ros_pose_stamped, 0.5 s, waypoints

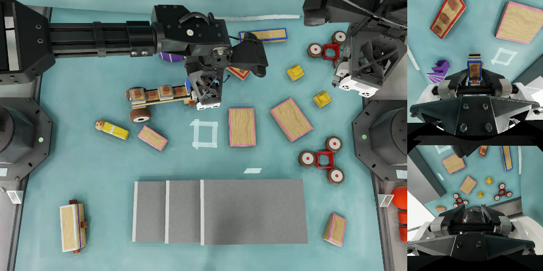R 83 -243 234, 0 -1 -100, 93 -36 0, 46. L 116 20 72, 0 18 -98, -98 -21 -4, 31. Camera -131 8 668, 21 -1 -98, 0 -100 1
right_pose: {position: {x: 0.0834, y: -0.2430, z: 0.2338}, orientation: {x: 0.824, y: 0.567, z: -0.003, w: 0.001}}
right_gripper: {position: 0.0463}
left_pose: {position: {x: 0.1159, y: 0.0203, z: 0.0716}, orientation: {x: -0.776, y: 0.625, z: 0.056, w: 0.073}}
left_gripper: {position: 0.0307}

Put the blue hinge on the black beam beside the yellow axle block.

right_pose: {position: {x: 0.0834, y: -0.2439, z: 0.2329}, orientation: {x: 0.823, y: 0.567, z: -0.003, w: 0.002}}
right_gripper: {position: 0.0471}
left_pose: {position: {x: 0.1156, y: 0.0210, z: 0.0681}, orientation: {x: -0.775, y: 0.625, z: 0.058, w: 0.075}}
left_gripper: {position: 0.0000}
